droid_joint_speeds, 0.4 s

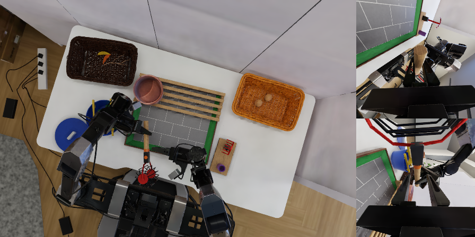R joints 33 121 -51 -53 60 -105, 296 23 202, -6 99 -15, -2 14 99, 43. L joints -16 128 -99 49 -57 -31, 345 76 188, -14 -83 -53, 19 -55 81, 19. Camera 395 -37 1415, 3 1 -100, 27 -96 0

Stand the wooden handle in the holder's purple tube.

[0.00, 0.00, 0.00, 0.00, 0.00, -0.01, 0.56, 0.00, -0.03, 0.07, -0.08, 0.01, -0.02, 1.00]
